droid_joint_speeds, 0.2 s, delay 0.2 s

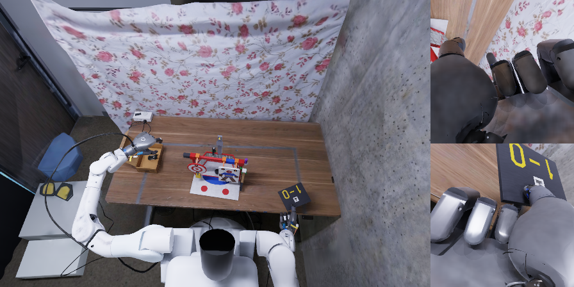R joints -121 -12 17 -141 91 10 -35, 293 -432 116, 99 -14 10, -9 2 100, 5, tips -34 -154 230, -35 -167 230, -13 -139 139, 5 -144 129, 24 -149 124. L joints 66 80 -15 -93 30 -43 2, 544 345 319, 40 -16 -90, 84 -34 43, 40, tips -59 143 226, -58 192 226, -25 148 130, -6 152 122, 13 163 111. Camera -184 -19 1426, 56 3 -82, 3 -100 -1

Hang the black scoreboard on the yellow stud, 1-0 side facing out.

[-0.08, -0.33, 0.40, -0.01, 0.09, -0.25, 0.72, 1.00, 0.000, 0.000, 0.000, 0.000, 0.000, 0.000, 0.000, 0.000, 0.000, 0.000, 0.000, 0.000, 0.000, 0.000, 0.000, 0.00, 0.00, 0.00, 0.00, 0.00, 0.00, 0.00, 0.54, 0.000, 0.000, 0.000, 0.000, 0.000, 0.000, 0.000, 0.000, 0.000, 0.000, 0.000, 0.000, 0.000, 0.000, 0.000]
